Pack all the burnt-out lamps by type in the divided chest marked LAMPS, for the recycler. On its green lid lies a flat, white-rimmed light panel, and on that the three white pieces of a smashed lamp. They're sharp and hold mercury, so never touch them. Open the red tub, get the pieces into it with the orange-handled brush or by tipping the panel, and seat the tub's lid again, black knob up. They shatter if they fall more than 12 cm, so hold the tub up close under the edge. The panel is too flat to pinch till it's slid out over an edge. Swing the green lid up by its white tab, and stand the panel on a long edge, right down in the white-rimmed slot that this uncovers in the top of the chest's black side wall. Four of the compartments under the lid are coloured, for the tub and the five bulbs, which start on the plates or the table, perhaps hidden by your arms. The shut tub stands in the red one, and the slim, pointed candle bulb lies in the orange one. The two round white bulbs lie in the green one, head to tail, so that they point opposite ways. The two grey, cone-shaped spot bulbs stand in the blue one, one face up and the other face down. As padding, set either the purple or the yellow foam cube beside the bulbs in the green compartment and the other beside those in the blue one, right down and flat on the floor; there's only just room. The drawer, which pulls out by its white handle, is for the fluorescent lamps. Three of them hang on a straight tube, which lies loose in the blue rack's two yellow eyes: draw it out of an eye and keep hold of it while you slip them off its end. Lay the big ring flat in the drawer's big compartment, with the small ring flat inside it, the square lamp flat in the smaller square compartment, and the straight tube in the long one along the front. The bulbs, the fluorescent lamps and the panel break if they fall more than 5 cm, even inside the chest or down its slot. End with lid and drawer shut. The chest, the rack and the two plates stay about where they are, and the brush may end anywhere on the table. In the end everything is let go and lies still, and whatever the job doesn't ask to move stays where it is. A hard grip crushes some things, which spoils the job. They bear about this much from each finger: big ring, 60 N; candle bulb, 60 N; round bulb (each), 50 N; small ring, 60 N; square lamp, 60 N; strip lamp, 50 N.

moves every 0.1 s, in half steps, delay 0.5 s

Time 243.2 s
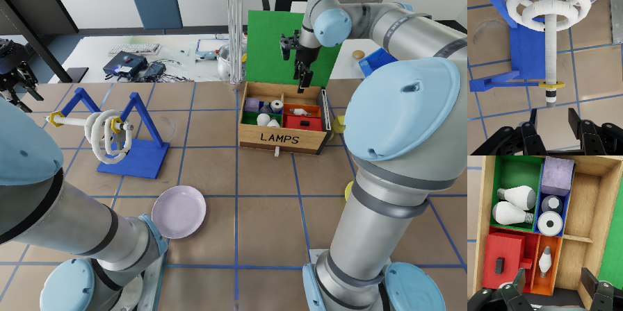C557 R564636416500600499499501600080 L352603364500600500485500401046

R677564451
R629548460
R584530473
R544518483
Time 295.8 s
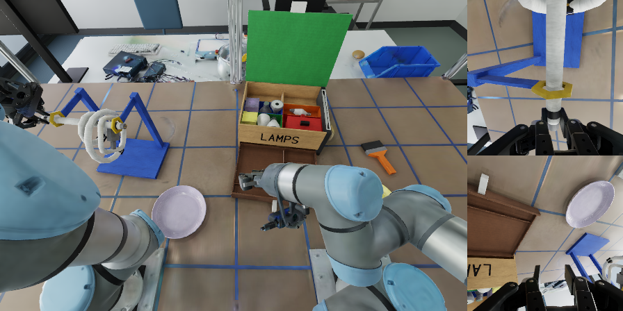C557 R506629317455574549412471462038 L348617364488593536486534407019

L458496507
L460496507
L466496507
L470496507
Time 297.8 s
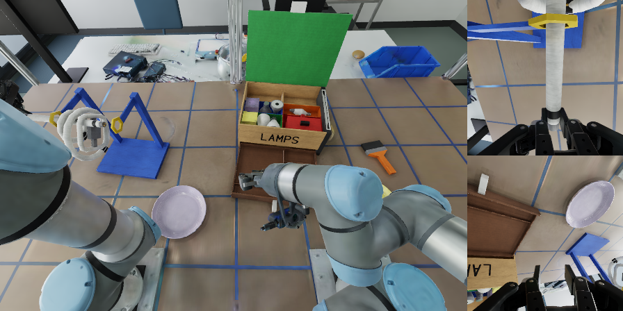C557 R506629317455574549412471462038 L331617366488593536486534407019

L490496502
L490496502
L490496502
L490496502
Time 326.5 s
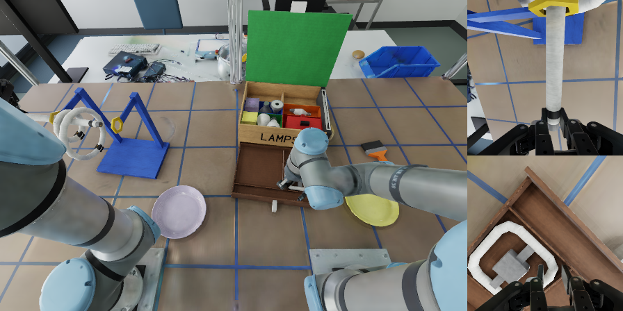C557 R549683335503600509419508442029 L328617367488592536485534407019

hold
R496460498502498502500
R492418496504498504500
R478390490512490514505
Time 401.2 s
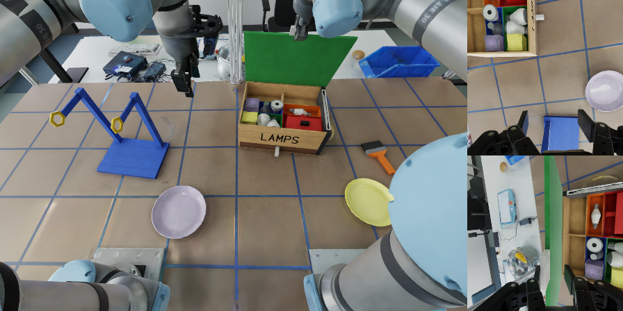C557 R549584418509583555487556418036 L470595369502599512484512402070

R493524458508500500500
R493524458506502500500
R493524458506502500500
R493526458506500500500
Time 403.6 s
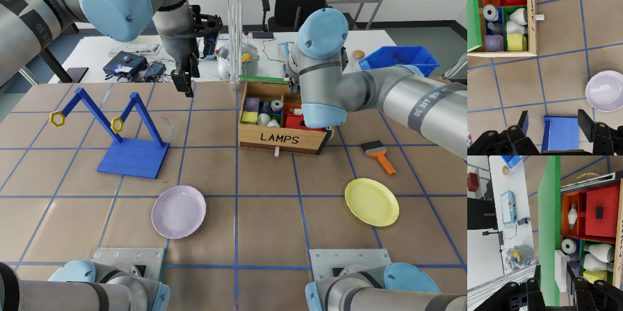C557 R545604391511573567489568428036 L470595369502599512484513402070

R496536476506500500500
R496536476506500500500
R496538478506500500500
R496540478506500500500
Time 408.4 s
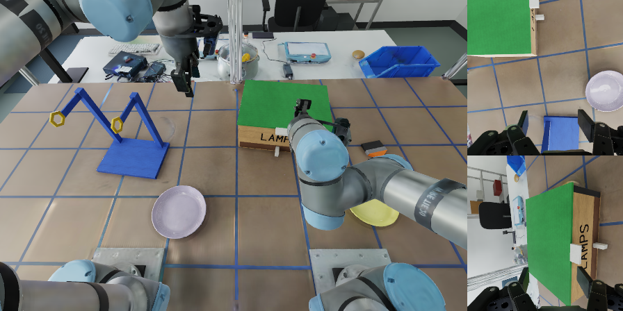C557 R544618358513558581491582443070 L470595369502599512484512402070

hold
hold
hold
hold
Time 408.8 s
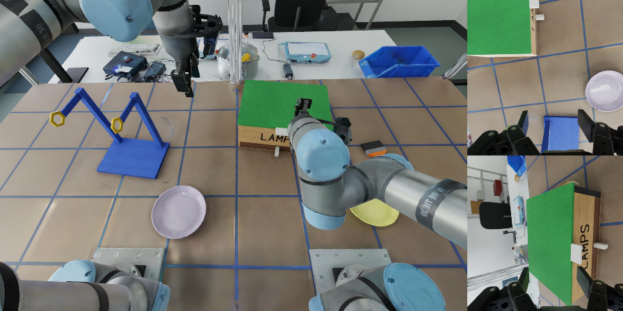C557 R544617358513558581491582443070 L470595369502599512484512402070

hold
hold
hold
hold
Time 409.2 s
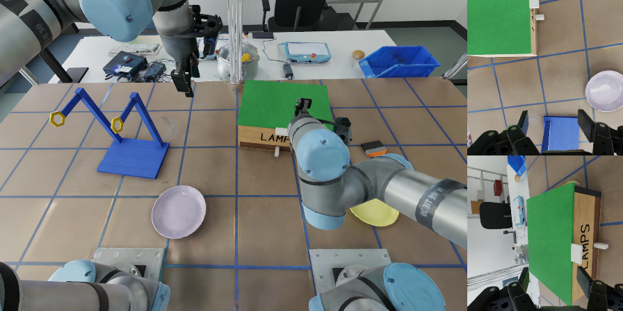C557 R544617358513558581491582443070 L470595369502599512484512402070

hold
hold
hold
hold
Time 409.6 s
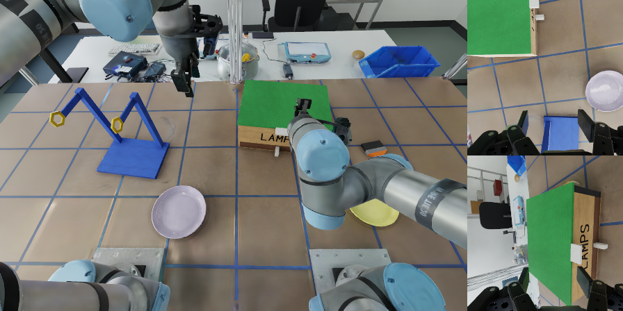C557 R544617358513558581491582443070 L470595369502599512484512402070

done
